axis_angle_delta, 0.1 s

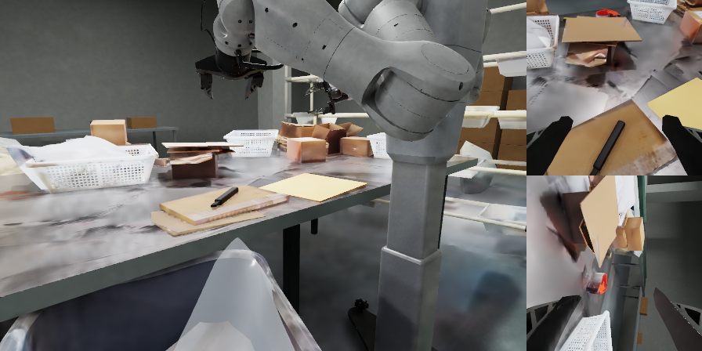R 524 -139 289, 73 63 -28, 21 19 96, 71. L 255 398 302, 75 -33 -57, -39 -92 3, 82. Camera -381 778 266, 78 -59 -21, -61 -80 -2

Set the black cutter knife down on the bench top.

right position: -0.3 -1.0 0.5; rotation: -0.12 0.37 0.92 0.6; gripper: 7.2
